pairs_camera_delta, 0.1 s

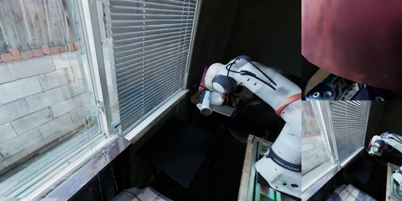R 536 -59 1359, 38 -42 82, 93 19 -32, 21. Camera 781, 4 -85 -52

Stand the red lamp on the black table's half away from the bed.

position x=-20 y=-18 z=-45 rotation rx=+4.6 ry=-0.2 rz=-0.1 grip=-21
